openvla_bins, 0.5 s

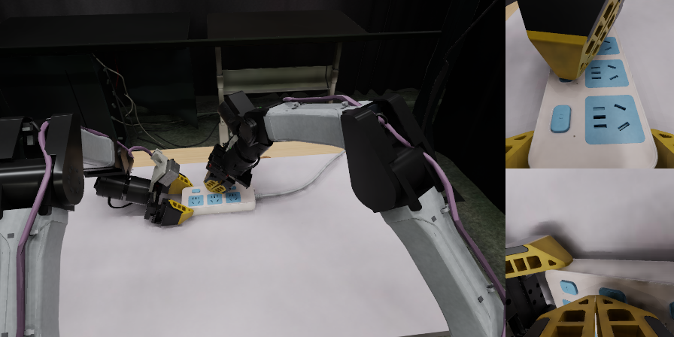R -93 41 753, -59 56 58, 79 54 29, 0. L -146 73 751, 93 22 30, 10 63 -77, 69. Camera 550, 0 -78 -63

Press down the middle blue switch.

131 136 134 127 126 130 0 128 128 128 128 128 128 156
